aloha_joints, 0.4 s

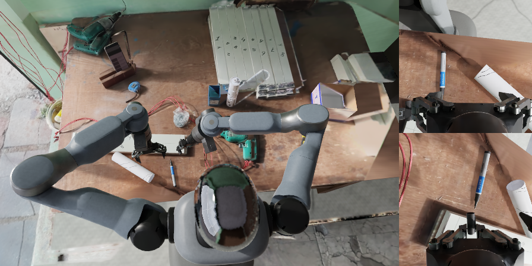R joints -152 -63 111 109 -20 23 -45, 346 136 81, -2 52 -86, -33 80 49, 16. L joints 105 31 -68 -117 -18 -38 77, 287 255 117, -27 -4 -96, -14 99 0, 103. Camera -28 53 1201, 37 -1 -93, -6 -100 -1
[1.837, 0.539, -1.186, -2.039, -0.312, -0.668, 1.340, 1.00, -2.653, -1.107, 1.942, 1.908, -0.349, 0.395, -0.793, 0.15]

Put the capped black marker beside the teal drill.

[1.837, 0.539, -1.186, -2.039, -0.312, -0.668, 1.340, 1.00, -2.681, -1.050, 1.950, 1.900, -0.386, 0.373, -0.645, 0.00]
